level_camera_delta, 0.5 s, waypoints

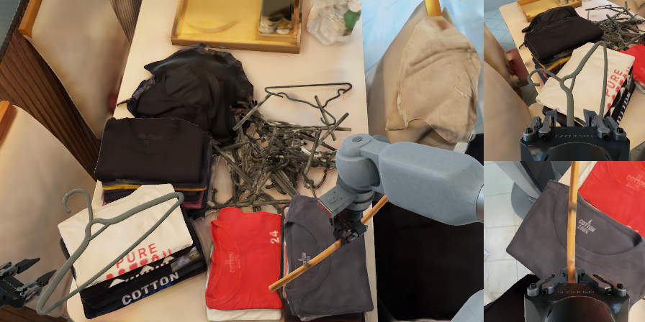R 229 1047 321, 1 97 -22, -59 19 78, 13. L -422 981 250, 33 71 62, 85 6 -53, 45. Camera 1227, 0 89 46, 100 0 0

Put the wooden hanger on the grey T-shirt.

R499529496500499500487 L500500500500500500501
